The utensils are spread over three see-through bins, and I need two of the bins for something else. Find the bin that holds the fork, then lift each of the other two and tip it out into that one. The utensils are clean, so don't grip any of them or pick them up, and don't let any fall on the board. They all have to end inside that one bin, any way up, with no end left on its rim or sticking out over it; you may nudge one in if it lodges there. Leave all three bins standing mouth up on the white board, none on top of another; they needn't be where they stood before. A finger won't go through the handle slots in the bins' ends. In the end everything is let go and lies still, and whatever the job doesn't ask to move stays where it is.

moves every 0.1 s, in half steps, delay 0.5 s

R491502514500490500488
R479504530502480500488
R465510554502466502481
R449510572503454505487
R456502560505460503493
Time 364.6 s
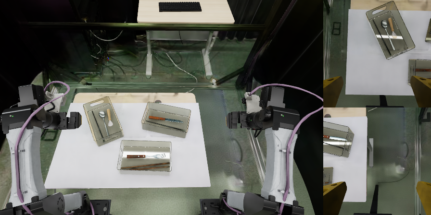C555 R586663347498587548600501502095 L408663344499588548600499505094

R451502561507458504487
R447504560507456504487
R450502558507460506493
R445512563505458505487
R443516563505456505488
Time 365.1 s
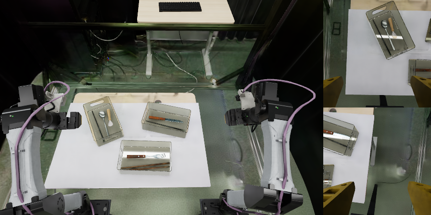C555 R582666354491589545599502515071 L408663344499588548600499505094

R444510555507458506493
R441514558507456506500
R440516558506454508500
R442514555506458508500
R438522554506456508500
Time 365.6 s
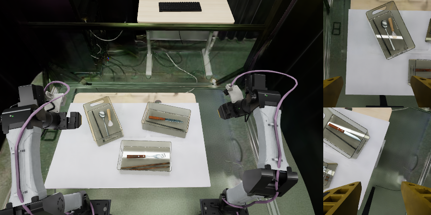C555 R575670365480589542593504537050 L408663344499588548600499505094

R437526553506454508500
R440522548506458508500
R435528549506456508500
R434532546506456508500
R437528543508458510500
